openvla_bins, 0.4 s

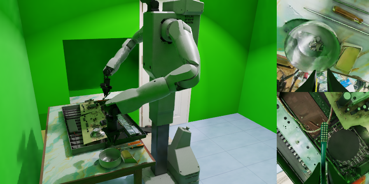R -294 32 1844, -8 100 -4, -98 -7 19, 10. L -145 284 1161, -1 94 34, 77 -21 60, 16. Base. Camera 791, 0 -94 -34

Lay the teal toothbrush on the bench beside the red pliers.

92 121 151 130 163 144 9 129 127 128 128 128 128 50 128 128 128
